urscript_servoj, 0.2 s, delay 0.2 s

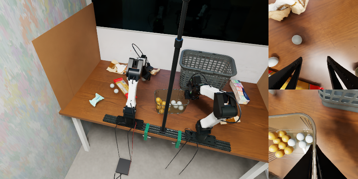R joints 20 71 41 -28 -5 7, 282 -136 122, 47 25 -85, 27 -95 -13, 7. L joints 0 114 84 -40 13 27, 454 218 104, 36 -20 -91, -48 -88 0, 60. Camera -691 41 1022, 71 18 -68, 25 -97 0
servoj([0.3461, 1.2306, 0.7151, -0.4967, -0.0829, 0.1222]) # right
rq_move(237) # right
servoj([-0.0086, 1.9810, 1.4716, -0.7037, 0.2200, 0.4725]) # left
rq_move(99) # left

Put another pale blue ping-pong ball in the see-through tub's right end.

servoj([0.3450, 1.2394, 0.7186, -0.5096, -0.0814, 0.1187]) # right
rq_move(255) # right
servoj([0.0464, 2.1032, 1.6088, -0.6999, 0.2163, 0.5335]) # left
